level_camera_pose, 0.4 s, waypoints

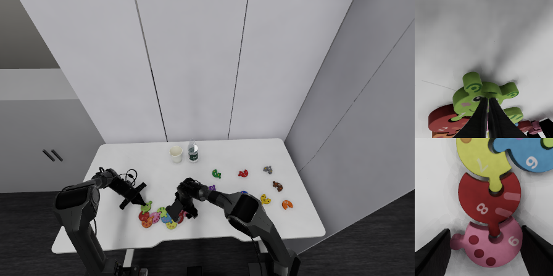R -96 857 331, -11 99 -6, -67 -3 74, 61. L -302 854 369, 52 84 -16, 65 -27 71, 0. Camera 880, 1 72 69, 100 -1 0
R476714333489599494433497574061 L424713342552584484565473571000

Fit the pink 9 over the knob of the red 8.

R476715333488599491432498574050 L424714342551585484566474570000
